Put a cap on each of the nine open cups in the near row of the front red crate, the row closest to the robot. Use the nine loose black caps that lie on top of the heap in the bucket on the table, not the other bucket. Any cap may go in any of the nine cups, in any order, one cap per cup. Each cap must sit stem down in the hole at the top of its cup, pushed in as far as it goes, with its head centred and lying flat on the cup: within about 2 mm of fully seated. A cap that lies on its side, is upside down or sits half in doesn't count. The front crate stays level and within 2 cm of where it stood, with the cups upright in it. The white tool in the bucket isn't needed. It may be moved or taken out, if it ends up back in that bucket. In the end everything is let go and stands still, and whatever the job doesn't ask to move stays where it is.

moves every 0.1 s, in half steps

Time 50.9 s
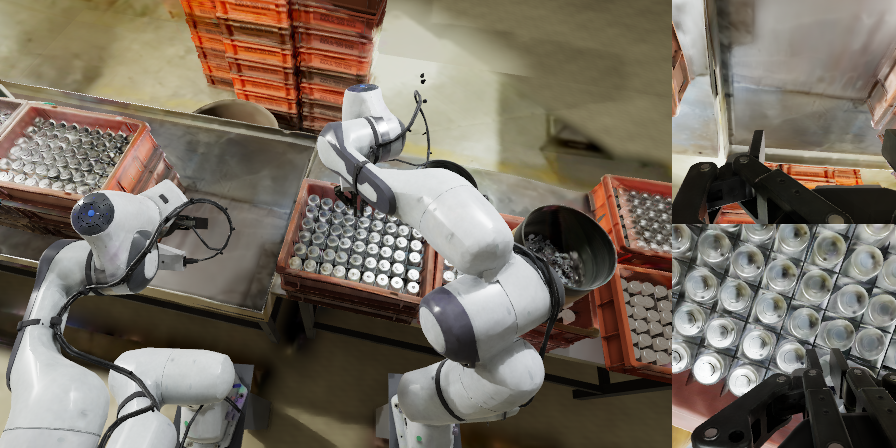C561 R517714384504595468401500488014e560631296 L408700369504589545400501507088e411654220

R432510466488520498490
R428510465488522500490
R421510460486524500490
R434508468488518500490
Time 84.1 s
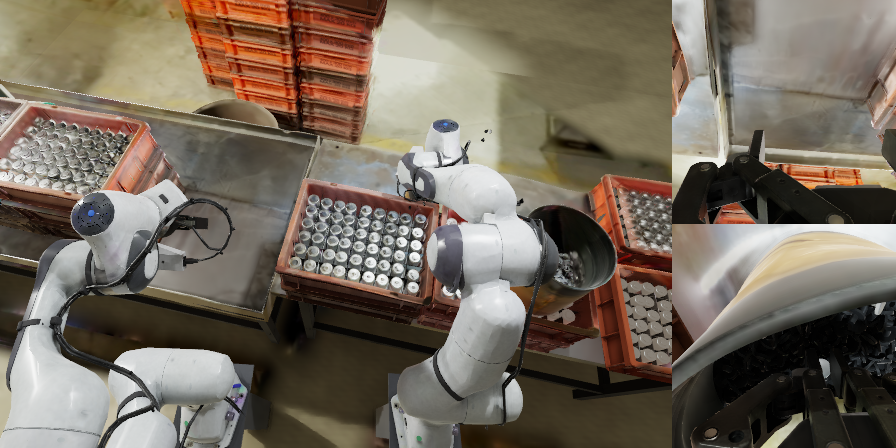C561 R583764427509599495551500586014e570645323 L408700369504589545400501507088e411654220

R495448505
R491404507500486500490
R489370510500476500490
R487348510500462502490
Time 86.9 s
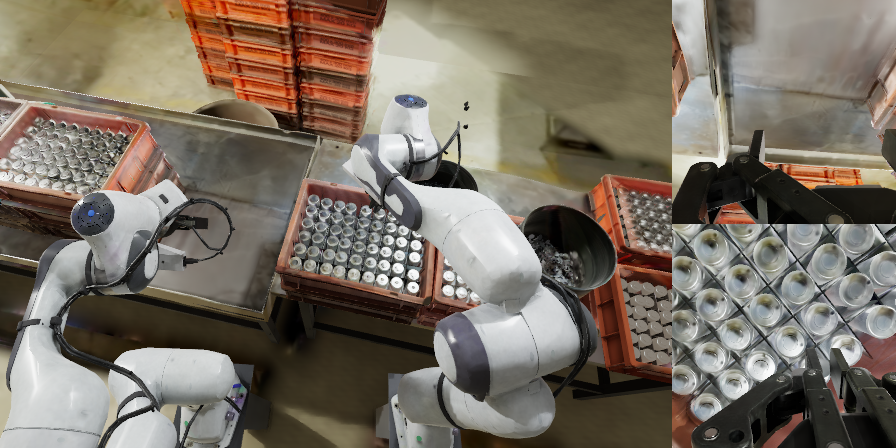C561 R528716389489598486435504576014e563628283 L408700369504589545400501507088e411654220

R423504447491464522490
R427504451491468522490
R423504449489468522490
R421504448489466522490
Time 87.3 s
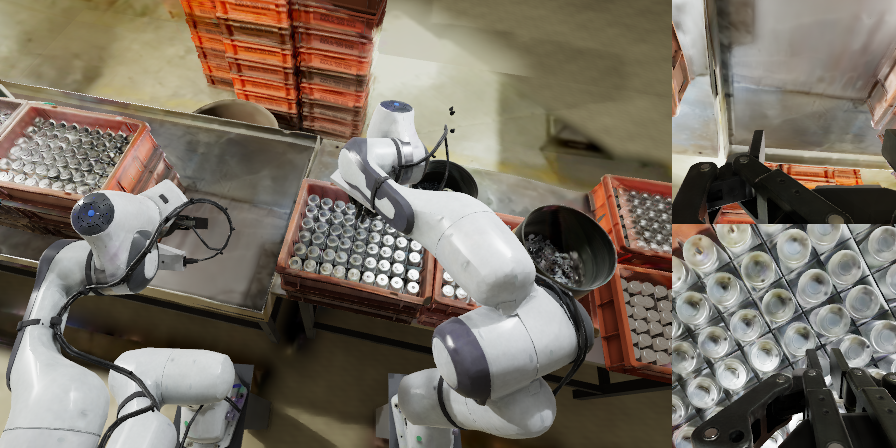C561 R518716381486596478424504564014e563628283 L408700369504589545400501507088e411654220

R423504451489468520490
R419508452489468520490
R415510451487468520490
R412512453485468521490
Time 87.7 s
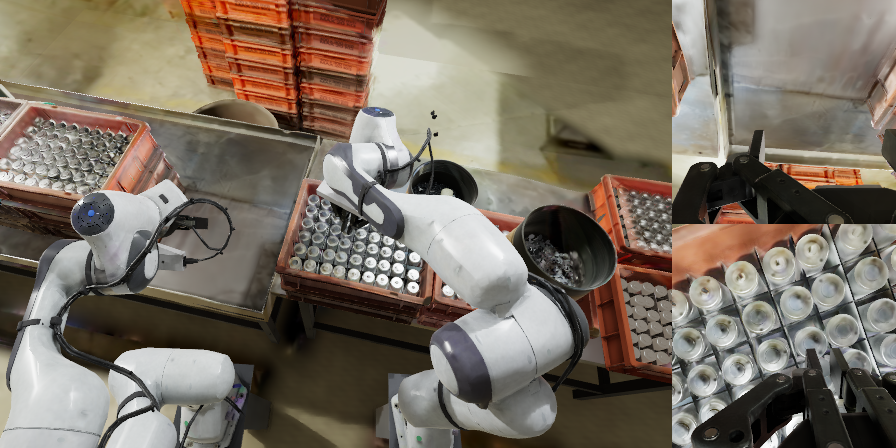C561 R508717372486594470414504551014e561628283 L408700369504589545400501507088e411654220

R410514454485468519490
R408514454485468519490
R404510457483468519490
R423504474486476516490
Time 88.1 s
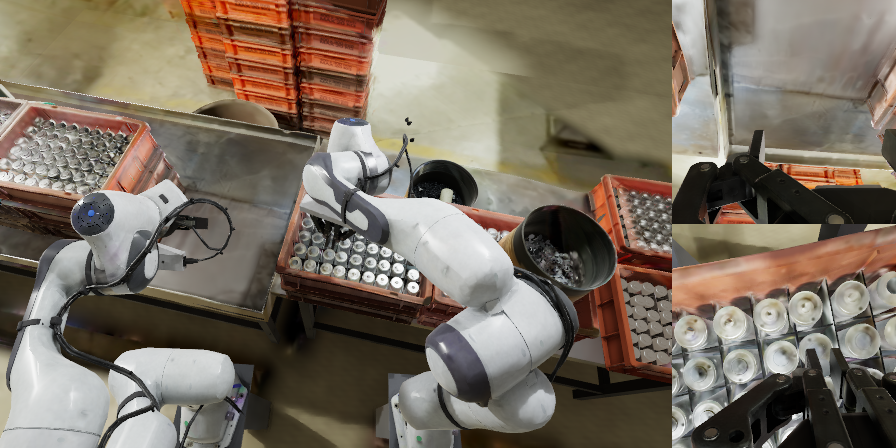C561 R498719362489591461407504537014e559629284 L408700369504589545400501507088e411654220

R429506477488480516490
R436506480488484516490
R440508477488484516490
R444506481490486516490
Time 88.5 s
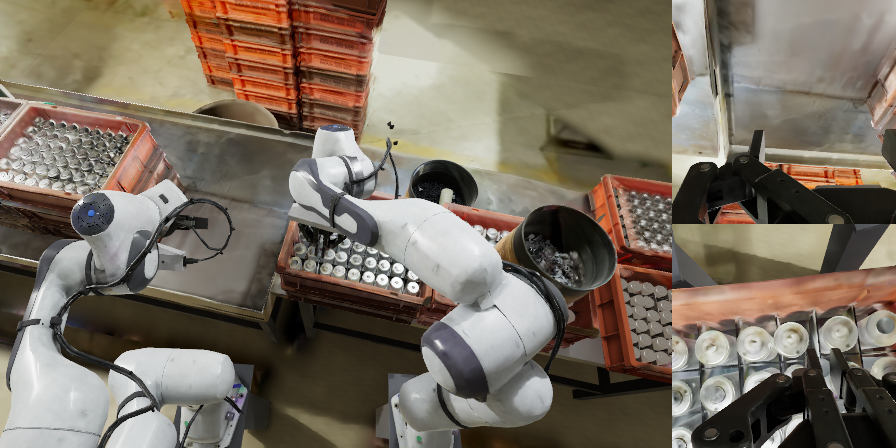C561 R492721356491590457405504529014e558629286 L408700369504589545400501507088e411654220

R451504487490488516490
R458504490492490513490
R465504493492492513490
R467506495492494513490
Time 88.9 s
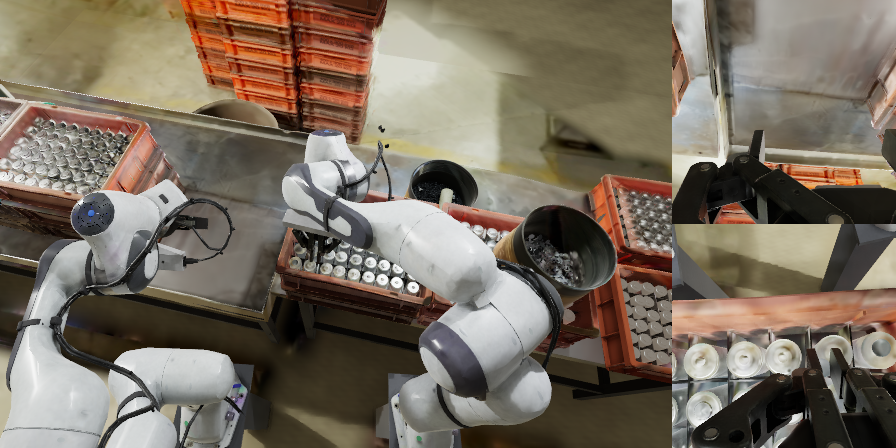C561 R489722353492589454403505525014e557629287 L408700369504589545400501507088e411654220

R469506495492494513490
R468508493494494513490
R468508491494494513490
R470508493494496513490
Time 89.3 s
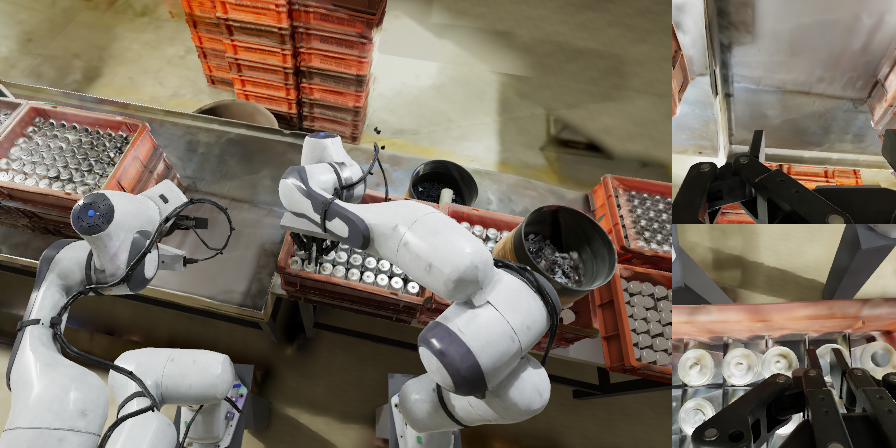C561 R488723352493588453403505523014e557630288 L408700369504589545400501507088e411654220

R473506496494496513490
R478504500494498515490
R478504501494498515490
R478502501496500513490
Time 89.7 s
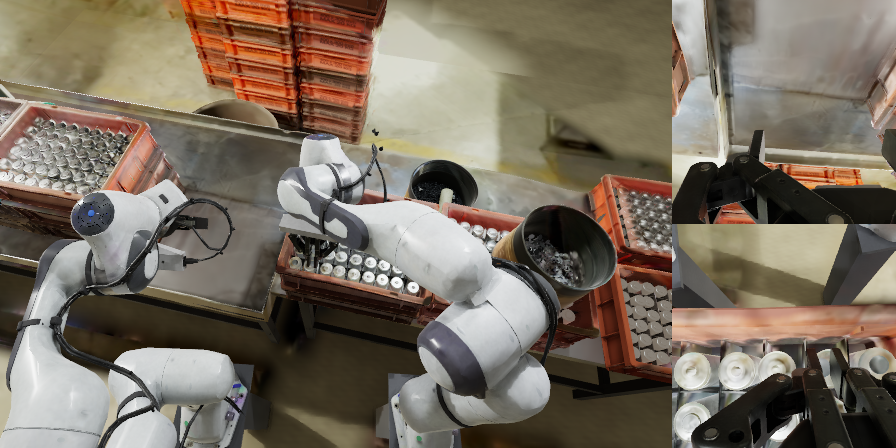C561 R487724351493588452402504522014e556630288 L408700369504589545400501507088e411654220

R480502503496500513490
R485504506498500511490
R489504508499500508490
R495502509
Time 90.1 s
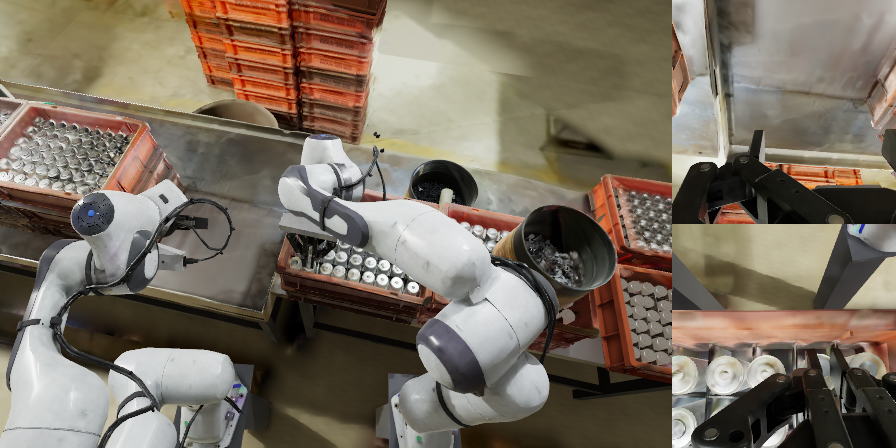C561 R485724351489586451402500521014e556630289 L408700369504589545400501507088e411654220

R497500507
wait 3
R500502500
R500506500498500498490
R502512500
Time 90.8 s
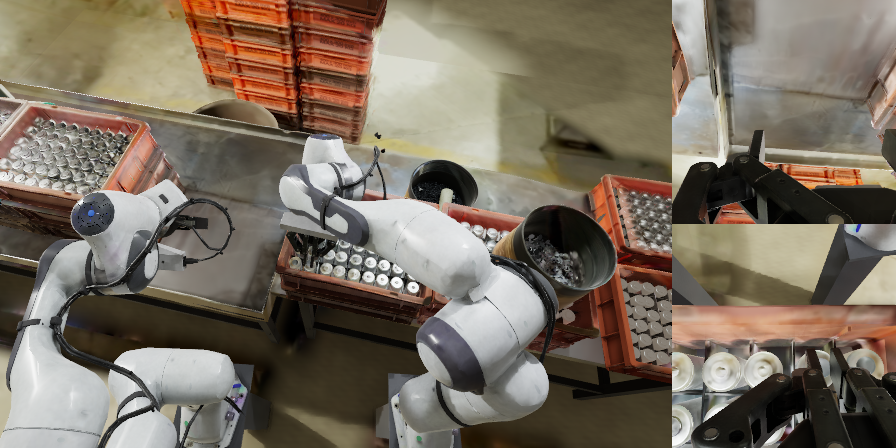C561 R485724351488586451402499521014e556630289 L408700369504589545400501507088e411654220

R502518498495500497490
R502516498
R502512498
R502506500
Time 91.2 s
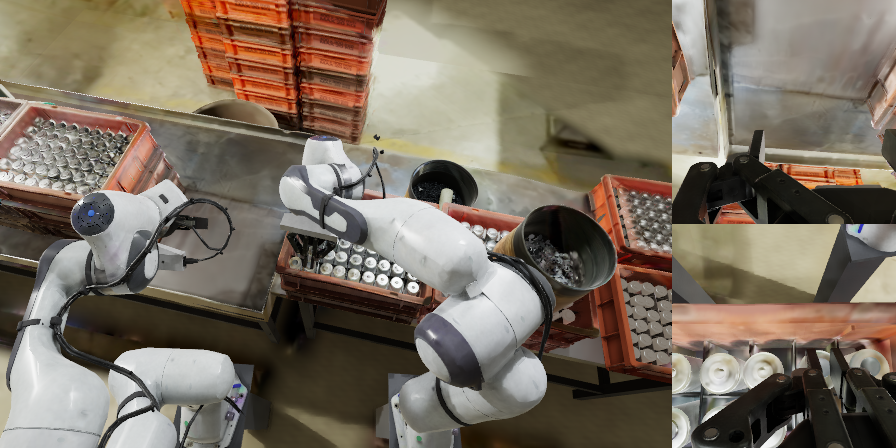C561 R485726351489585449402500521014e556630291 L408700369504589545400501507088e411654220

hold
hold
hold
R500500500500500498514
R500500500500500498511
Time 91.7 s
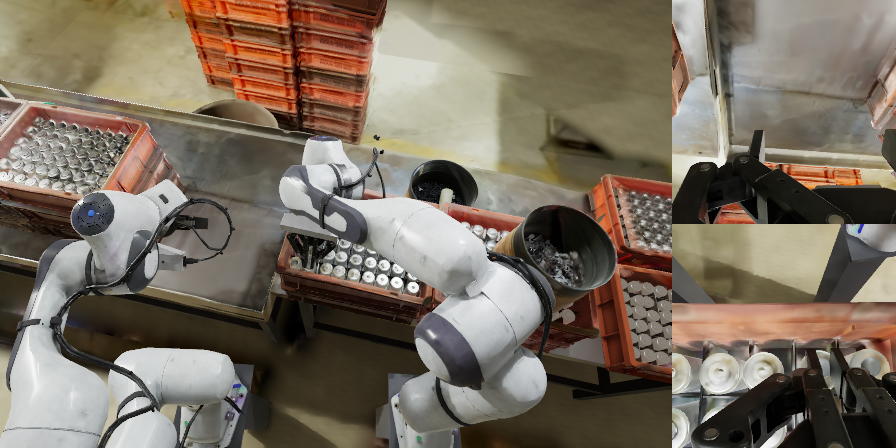C561 R485726351489585449402500521018e556630291 L408700369504589545400501507088e411654220

R500500500500500498511
hold
hold
hold
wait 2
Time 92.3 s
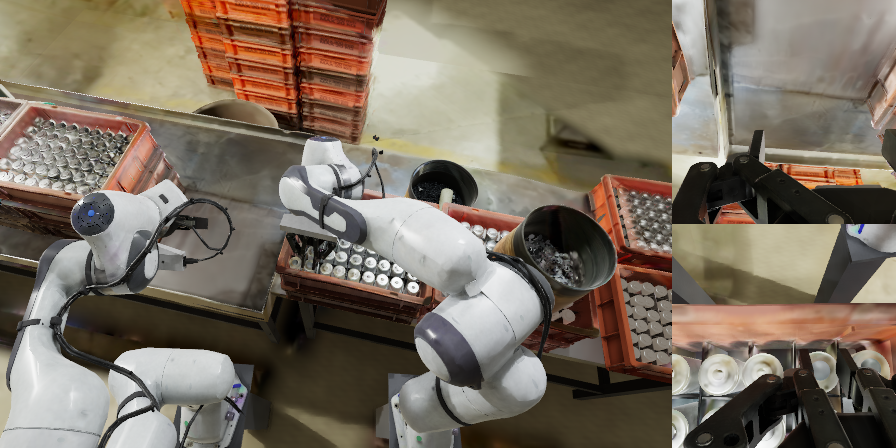C561 R484726351489585449402500521024e556630291 L408700369504589545400501507088e411654220

hold
hold
hold
R514474514500504498500
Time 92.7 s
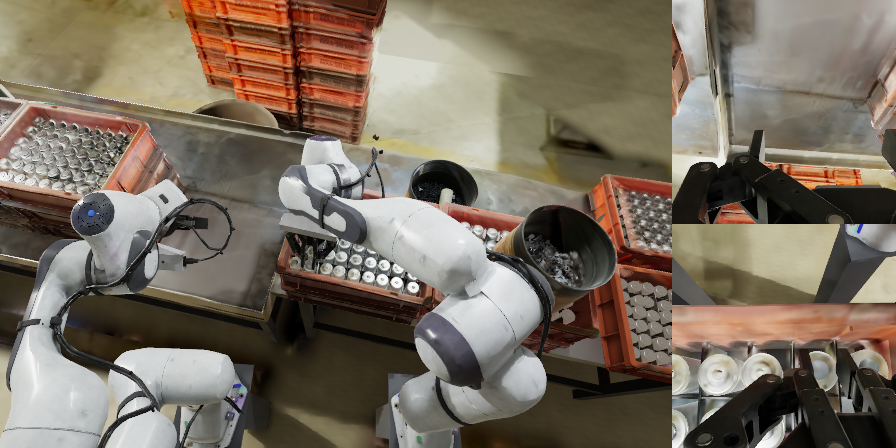C561 R484726351489585449402501522024e556630291 L408700369504589545400501507088e411654220

R524446526500506498500
R545444543502512500506
R563452553504516499506
R578466554504520499506
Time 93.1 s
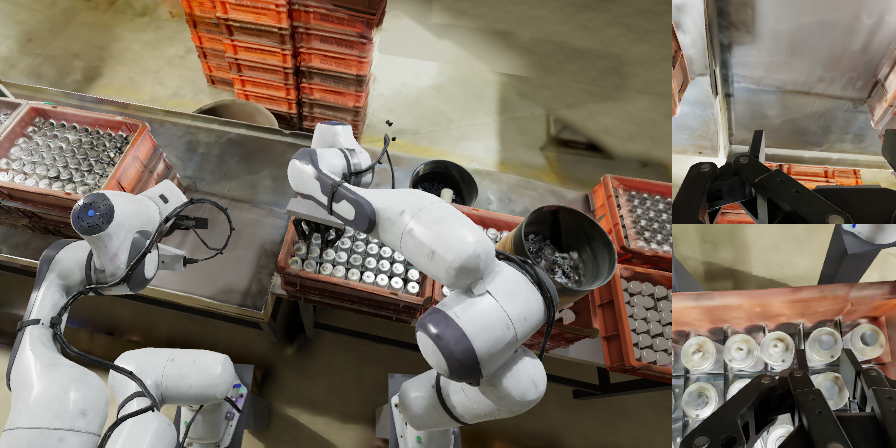C561 R490719358487585450404501528030e557630292 L408700369504589545400501507088e411654220

R565478536504516499500
R564480532504516499500
R566480532504518499500
R575478537506520499500
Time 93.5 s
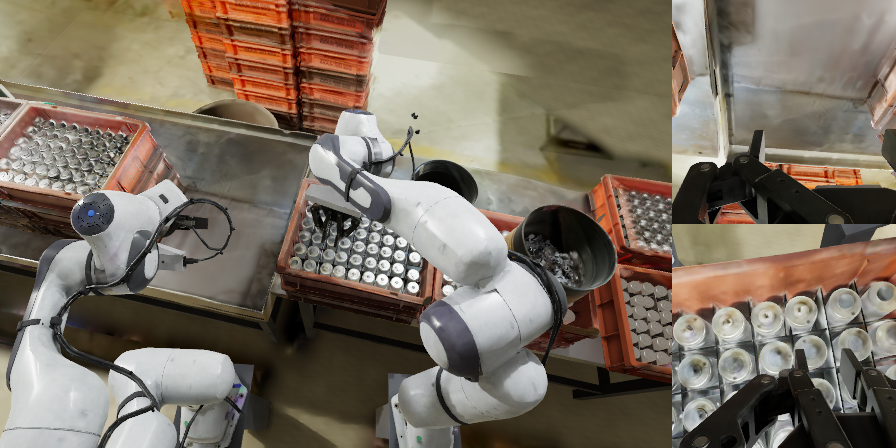C561 R500718365482586452407502537030e559630292 L408700369504589545400501507088e411654220

R563480528504518499500
R566478530504520499500
R568478534504520497500
R575478539506524497500
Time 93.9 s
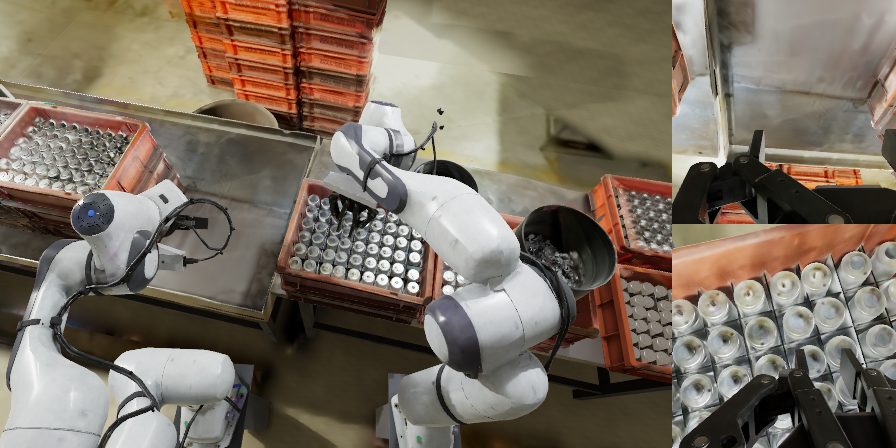C561 R510716372478586455412502547030e561630292 L408700369504589545400501507088e411654220

R561480529506520497500
R564480530504522497500
R566480532504524497500
R573478539506526497500
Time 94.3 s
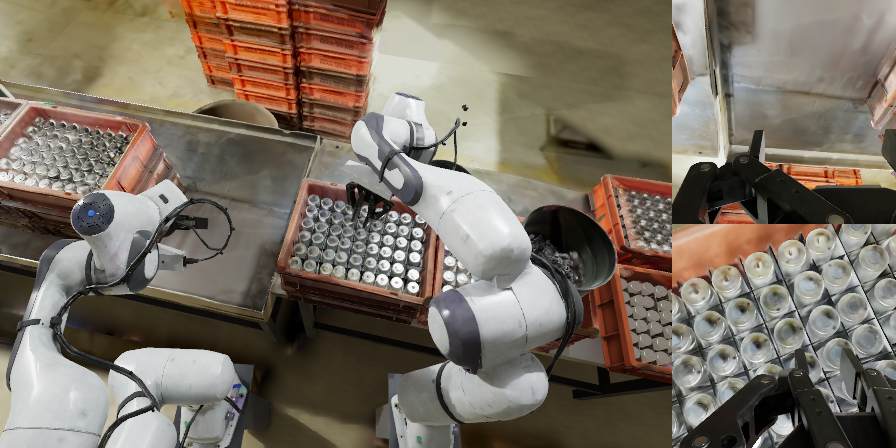C561 R520714379474587458418503557030e563630293 L408700369504589545400501507088e411654220

R560482531504520499500
R562482533504522497500
R565482536504524497500
R570482544504528497500
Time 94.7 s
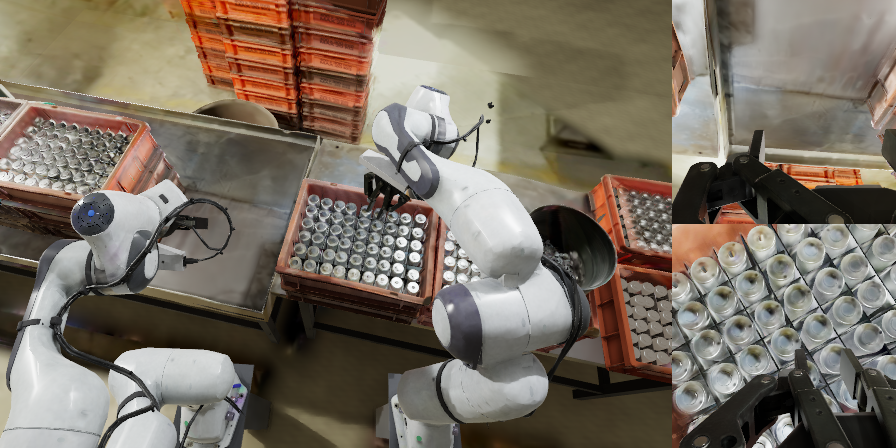C561 R530712385470588463426503567030e565630293 L408700369504589545400501507088e411654220

R557486538504522497500
R559490541504524497500
R562492547504526497500
R570492556504528497500
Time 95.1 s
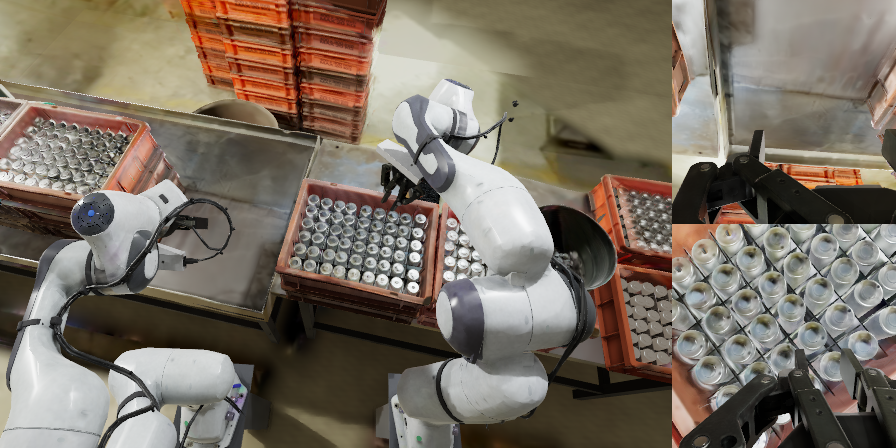C561 R540710390467589468435503576030e567630294 L408700369504589545400501507088e411654220

R556496548504524497500
R559496551504524497500
R561496555504526497500
R568496560504530497500
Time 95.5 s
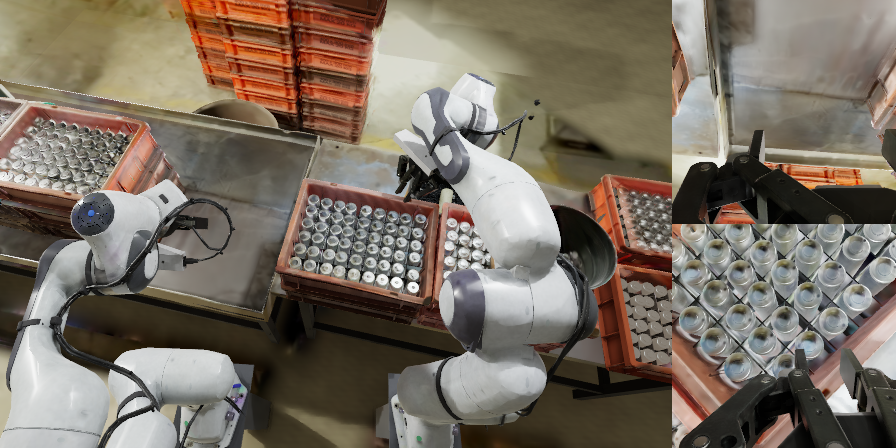C561 R549709397465590473446504584030e569631297 L408700369504589545400501507088e411654220

R557496552504524497500
R557498554504524497500
R560498557504526497500
R567496562504530497500
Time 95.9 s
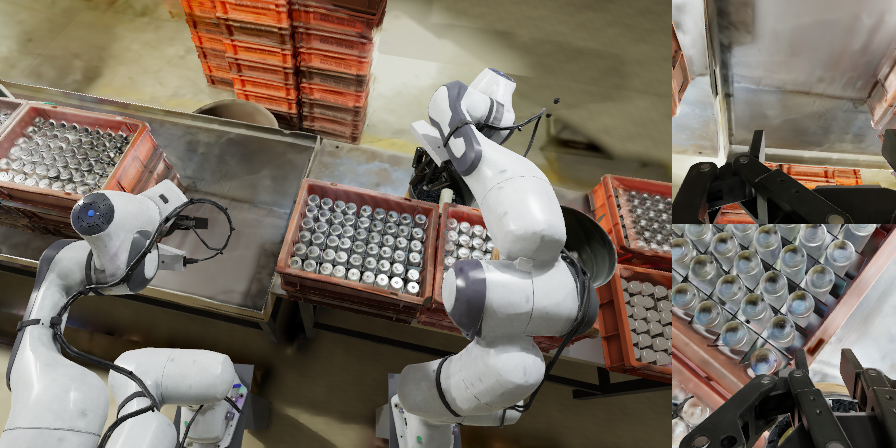C561 R559709404463590478458505591030e571632300 L408700369504589545400501507088e411654220

R555498552504524497500
R557500554504524499500
R560500557504526499500
R567500564504530499500
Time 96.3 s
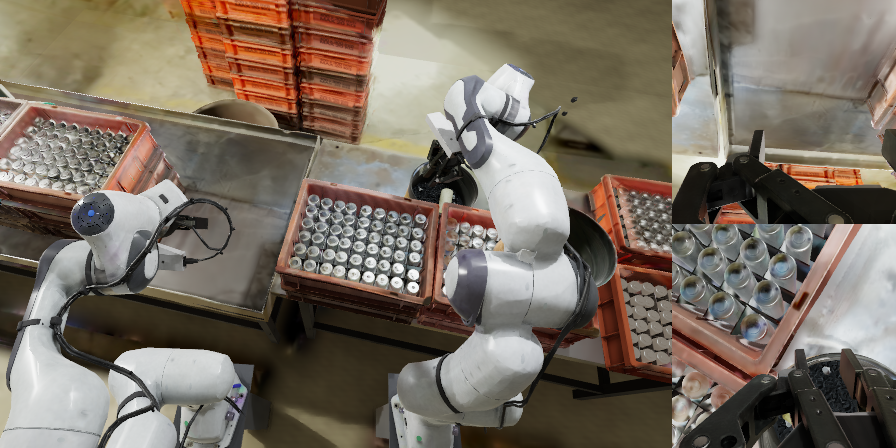C561 R569709411463591483471506595030e573634305 L408700369504589545400501507088e411654220

R553500554504524499500
R550512559502524500500
R549522563502526502500
R552532571504528501500
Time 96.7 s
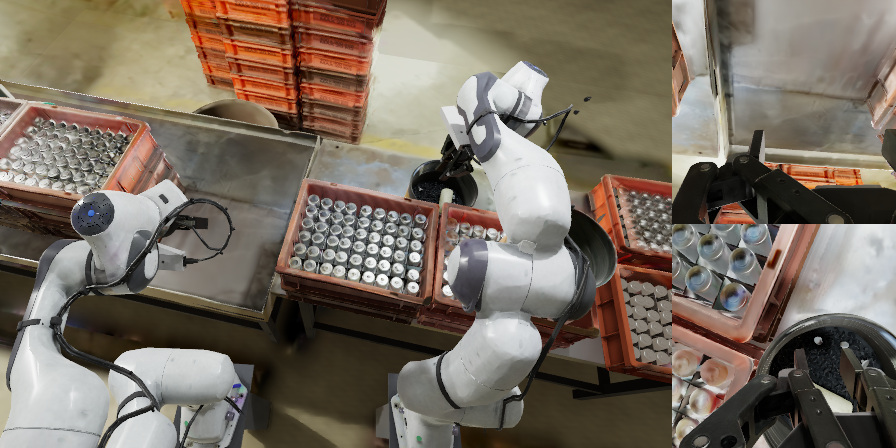C561 R579711418464592488483507598030e575637310 L408700369504589545400501507088e411654220

R540526558504522501500
R525542553505522503500
R510556549505524503500
R504570550505526503500
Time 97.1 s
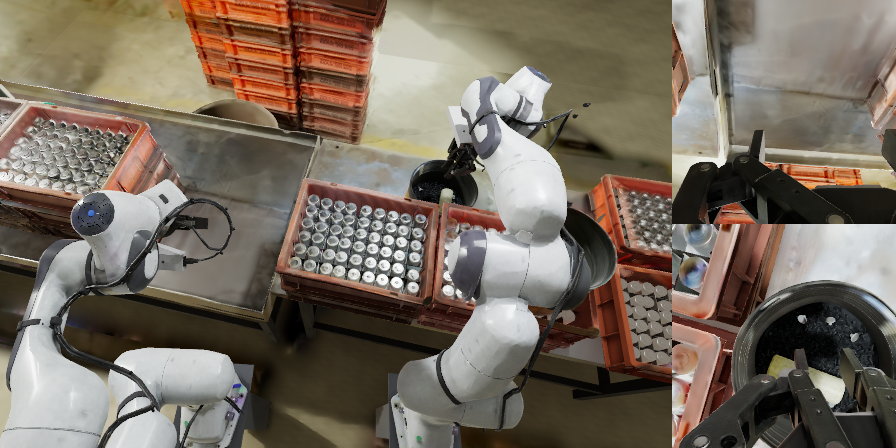C561 R585719425464593491494507600030e577640315 L408700369504589545400501507088e411654220

R498558537505522503500
R488566526505522503500
R477570518505522503500
R468580513505524503500
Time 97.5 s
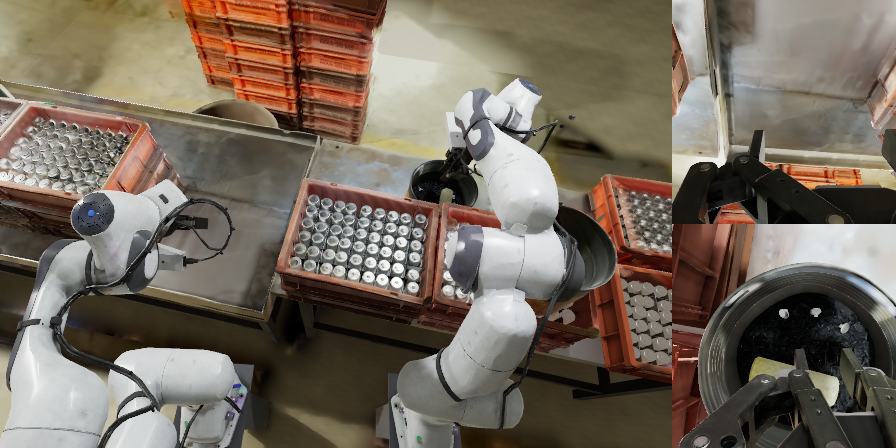C561 R585730429465593495504507600030e577643319 L408700369504589545400501507088e411654220

R467564507505520503500
R466560503505518503500
R468552501505516503500
R470548501505516503500
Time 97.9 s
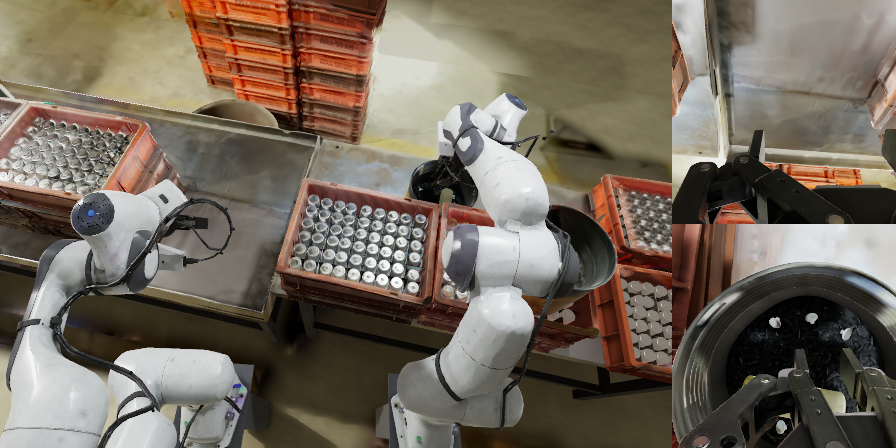C561 R582740431465594497512507599030e576643320 L408700369504589545400501507088e411654220

R472544500505514503500
R476534500505512503500
R478528500505510503500
R480522499505508503500
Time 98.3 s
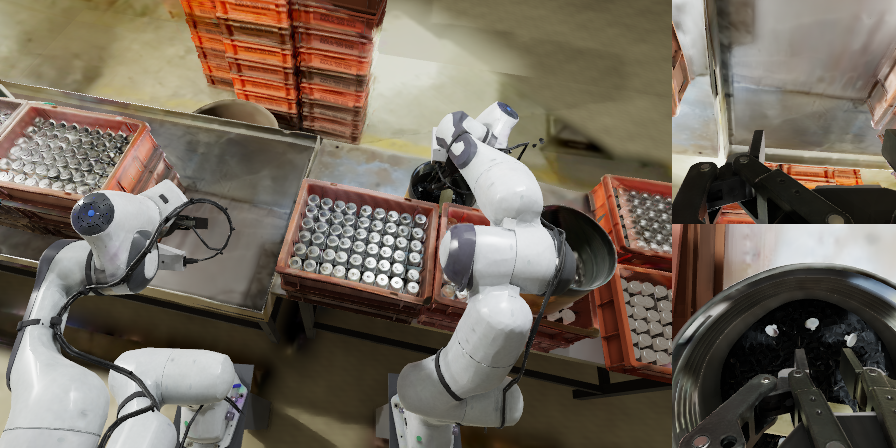C561 R580746431466594499516507598030e576644321 L408700369504589545400501507088e411654220

R482518501505508503500
R482518501505508503500
R482518501505506505500
R482518501505506505500
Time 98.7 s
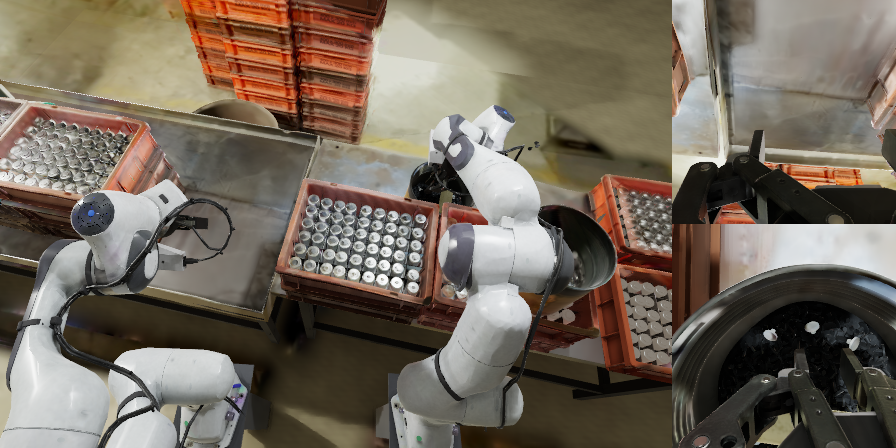C561 R579748431465594499517508598030e575644321 L408700369504589545400501507088e411654220

R484516501505506503500
R486510500507506503500
R488504500507504503500
R488500498505504503500
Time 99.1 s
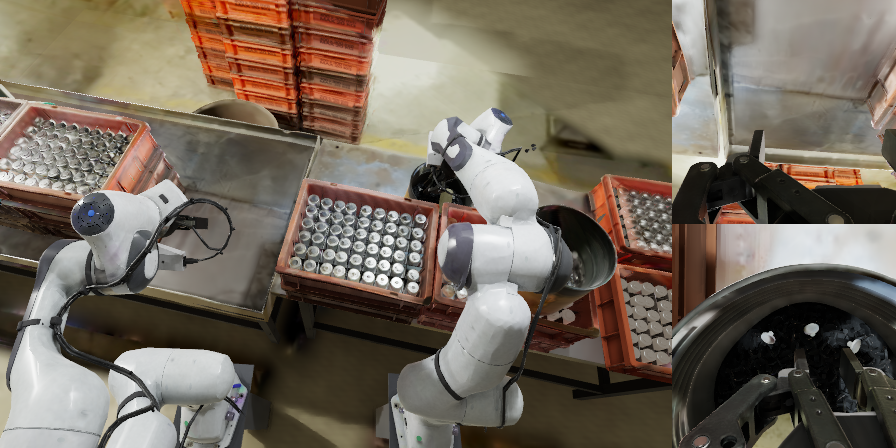C561 R578750431466594499518507598030e575645322 L408700369504589545400501507088e411654220

R488498498505504503500
R489498498505504503500
R491498495505504503500
R495496493
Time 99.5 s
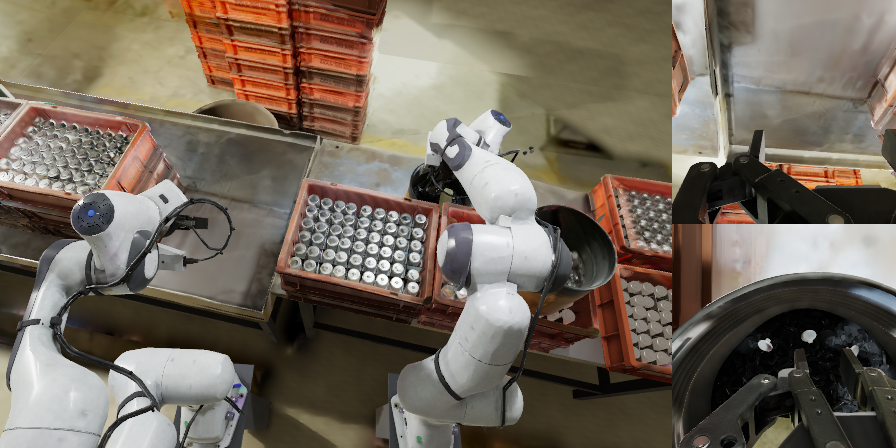C561 R577751432464593501520506598030e575645322 L408700369504589545400501507088e411654220

R499494492
R501492492
R501492494
R502496498
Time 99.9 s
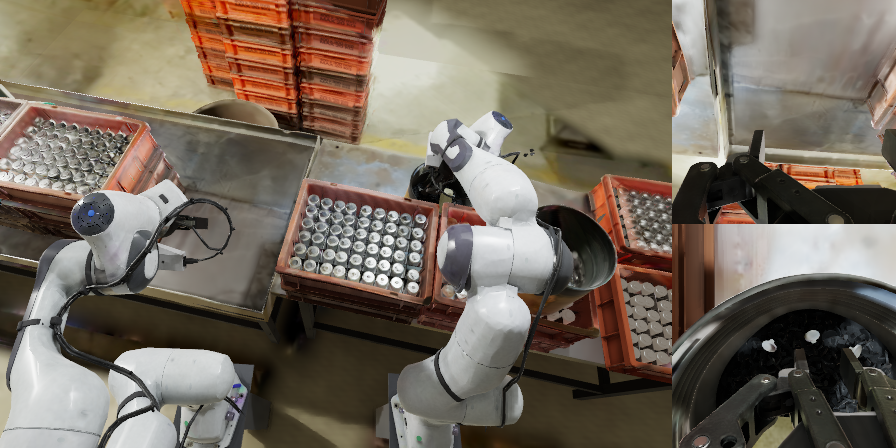C561 R577750431464593502521506598030e574644321 L408700369504589545400501507088e411654220

hold
hold
R500504502
R500504502
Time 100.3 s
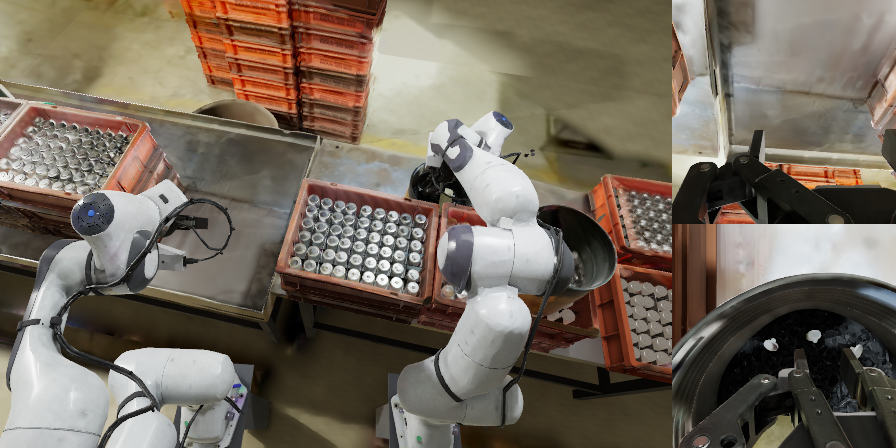C561 R577750431464593502520505598030e574643320 L408700369504589545400501507088e411654220

R501502504
R501502504
R501502504
R501502504
R501502504
R491524507
R485542510
R482554513
R481556509
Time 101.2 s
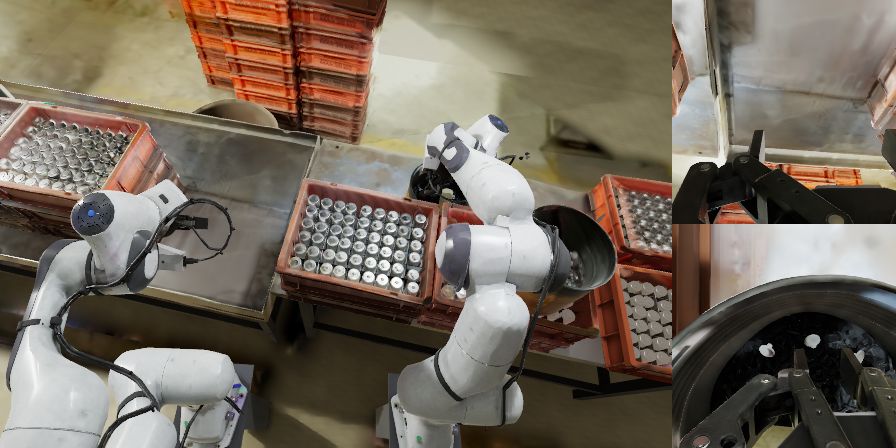C561 R575754432464593502520505598030e574645322 L408700369504589545400501507088e411654220

R483550505
R484538503
R486528500
R490516500
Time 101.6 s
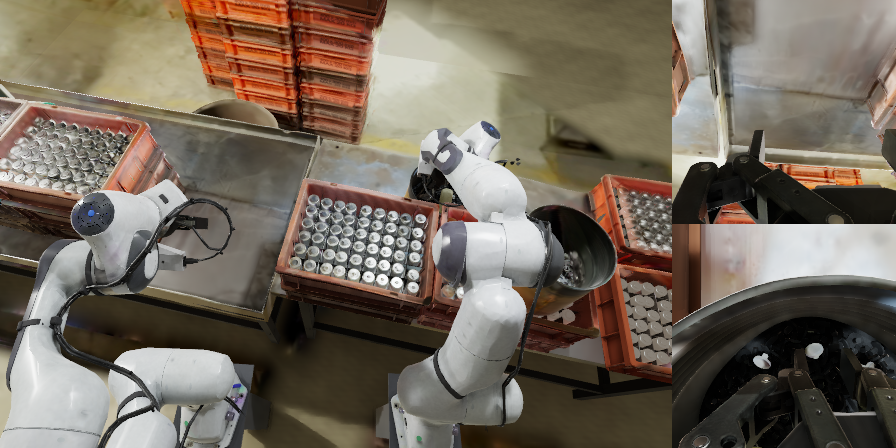C561 R573760432464593502520505598030e573647325 L408700369504589545400501507088e411654220

R490514500
R489514498
R489516498
R489518496
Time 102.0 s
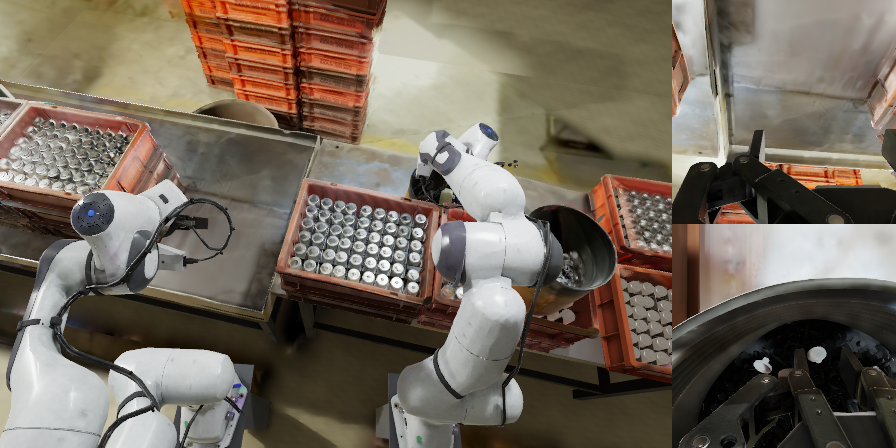C561 R573762432464593502520505598030e573647325 L408700369504589545400501507088e411654220

R491516497
R491514497
R492510499
R494508499
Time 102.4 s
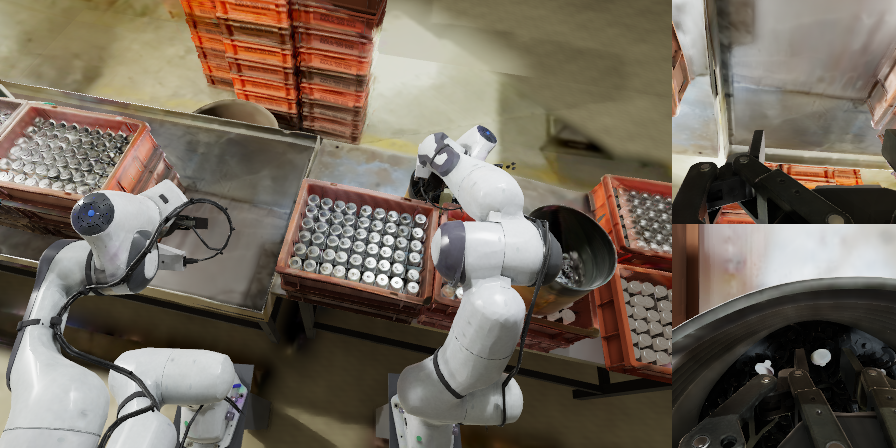C561 R572763431464593502520505598030e573647325 L408700369504589545400501507088e411654220

R494506501
R494504501
R494504501
R494504501
R496504501
hold
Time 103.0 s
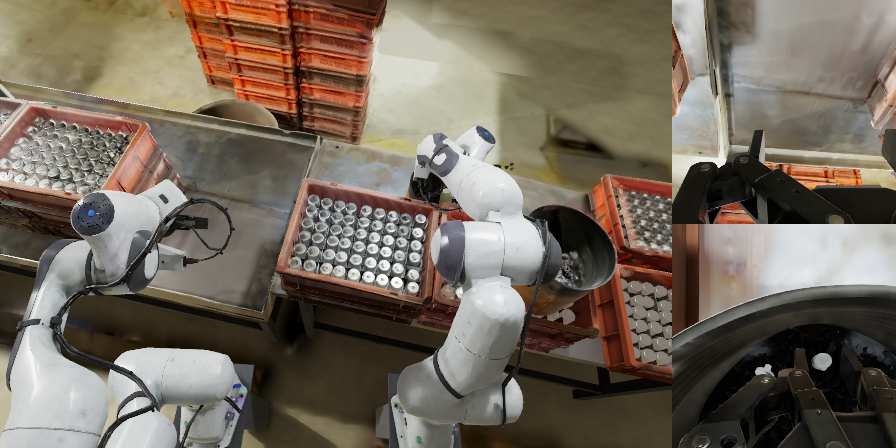C561 R571764431464593502520505598030e573647325 L408700369504589545400501507088e411654220

hold
hold
hold
hold
R502498500500500500470
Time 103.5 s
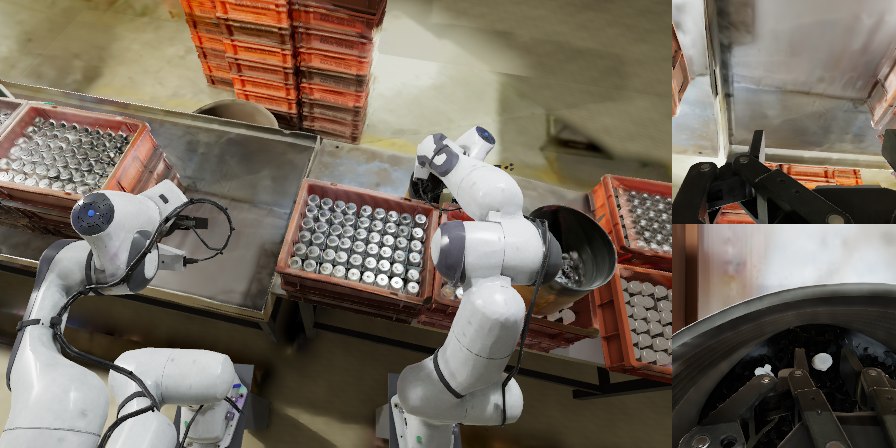C561 R571764431464593502520505598030e573647325 L408700369504589545400501507088e411654220

R500498500500500500470
R500498500500500500471
R500498500500500500486
R500498500500500500487
R500498500500500500487
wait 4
R500488500
R500476500
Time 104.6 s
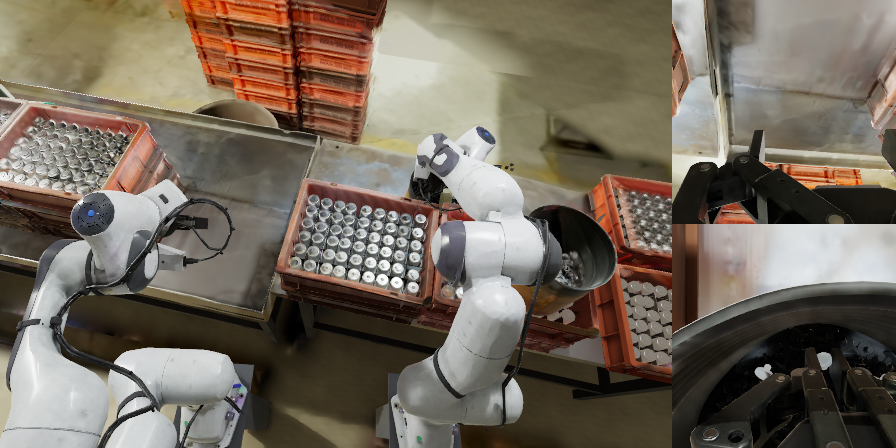C561 R571764431464593502520505598014e573647325 L408700369504589545400501507088e411654220

R512470500500516500490
R526468498500530500490
R536474496498542500490
R541482489498550500490
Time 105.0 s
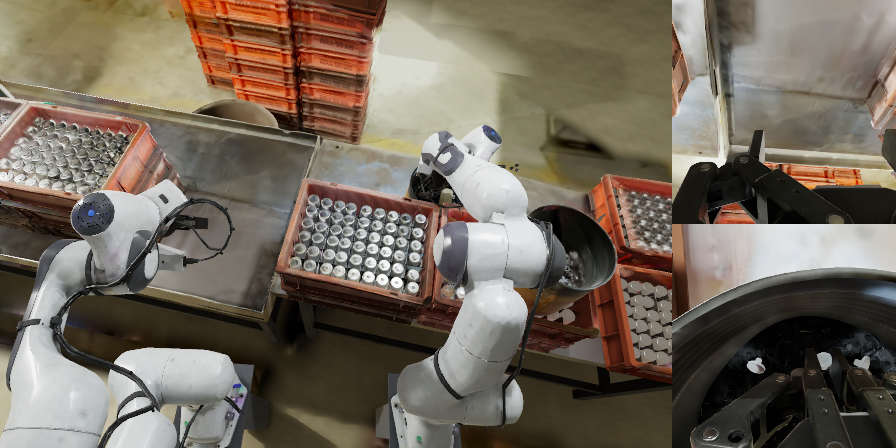C561 R575761433464593508532504595014e574646324 L408700369504589545400501507088e411654220

R538492484498548498490
R533496481498542498490
R525498480496536501490
R513496482496524501490
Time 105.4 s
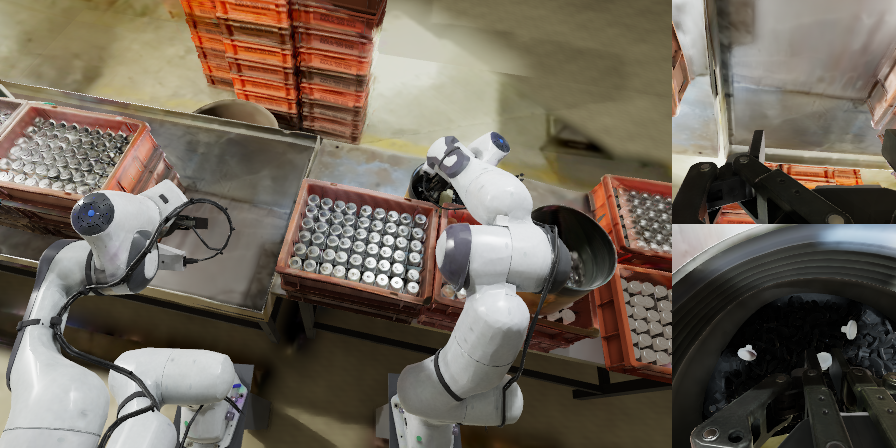C561 R581761432466593514549505587014e574644321 L408700369504589545400501507088e411654220

R505500483498516500490
R502504486498512500490
R500510486498510500490
R500506486498508498490
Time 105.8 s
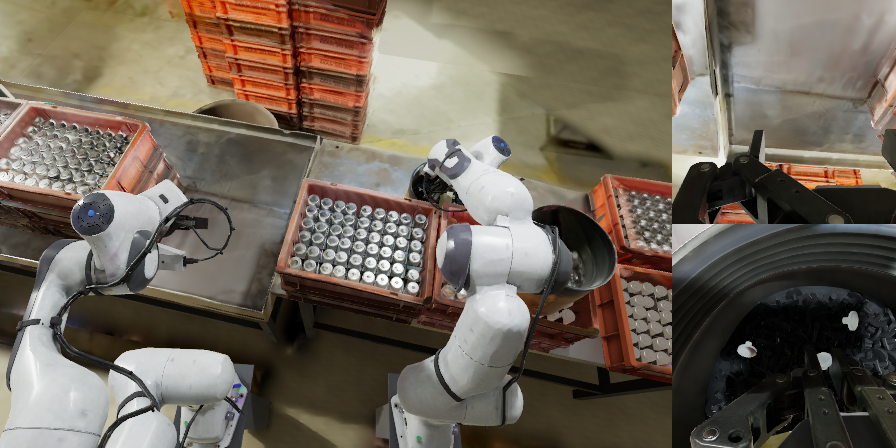C561 R581762432467593515552505585014e574644321 L408700369504589545400501507088e411654220

R500506488498506498490
R498506488
R496504490
R497502492
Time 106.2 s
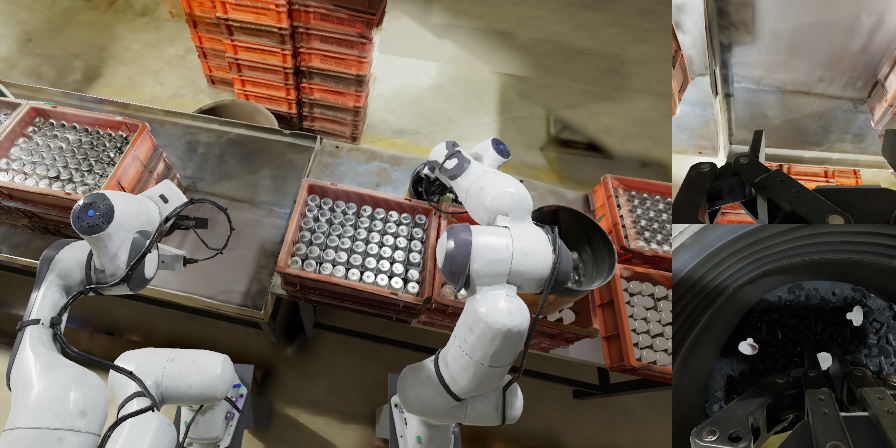C561 R582763431467593515553505585014e574644321 L408700369504589545400501507088e411654220

R497500492
R497498494
R495498495
R495496495
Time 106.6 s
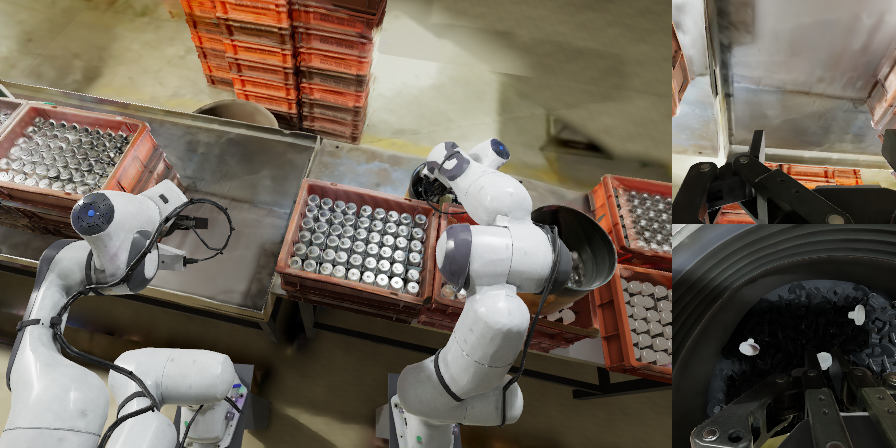C561 R581764430467593515554505584014e574644321 L408700369504589545400501507088e411654220

R497496496
R499496496
R502496498
hold
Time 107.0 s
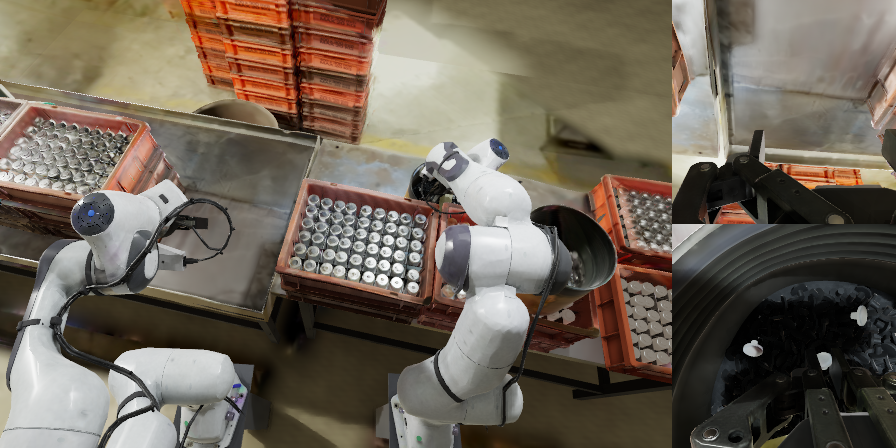C561 R581763430468593515554505584014e573643320 L408700369504589545400501507088e411654220

hold
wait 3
R500504500
R500506500
R500506500500500500519
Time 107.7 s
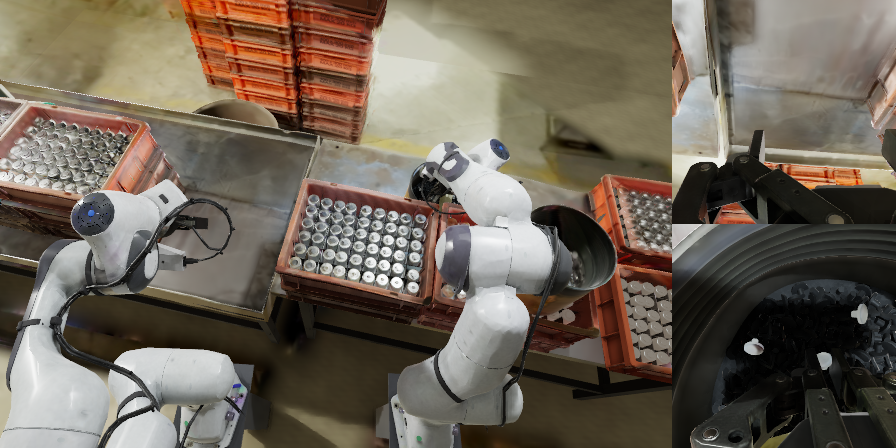C561 R581763430468593515554505584014e573643320 L408700369504589545400501507088e411654220

R500506502500500500519
R500504502500500500519
R501504504500500500509
R501504504
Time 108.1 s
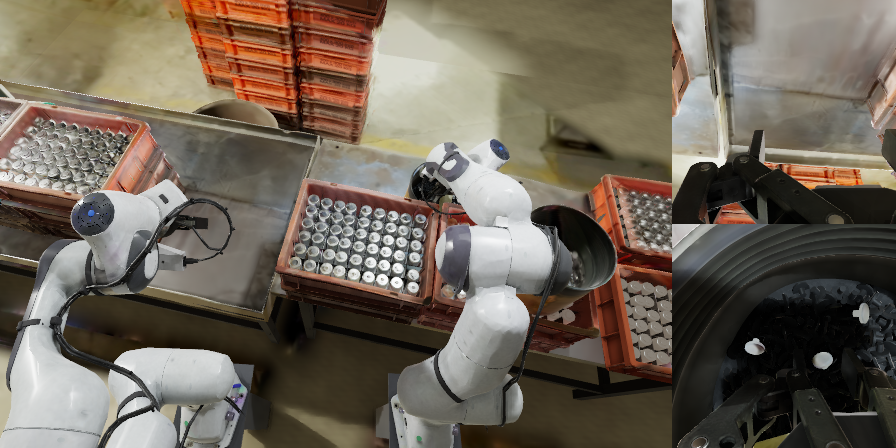C561 R581764429467593515555506584033e573643320 L408700369504589545400501507088e411654220

R501504504
R501504504
R501504504
R501504504
R501504504
R501504504
R501492504
R501478504
R501474504497492492500
R499472504494486485500
R498472500490476475500
R500474498485470468500
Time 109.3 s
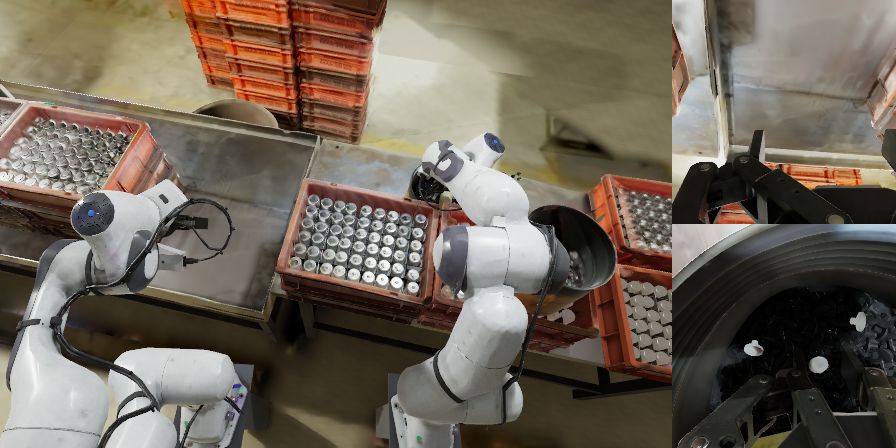C561 R580762431473596511549503587032e572643320 L408700369504589545400501507088e411654220

R502476500484468462500
R507480503485466458500
R509490505487468459500
R511498506488470461500
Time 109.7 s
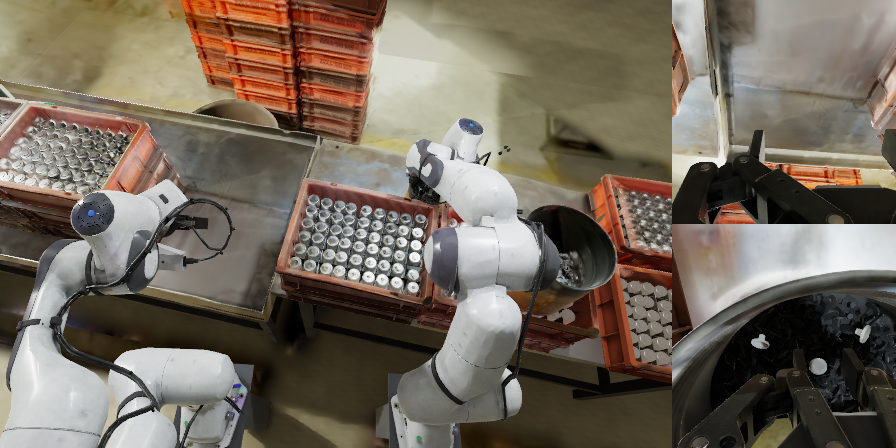C561 R578759431490599503534500594032e568643321 L408700369504589545400501507088e411654220

R515508504490476465500
R519510503491480469500
R520514501492486477500
R520514501496492485500
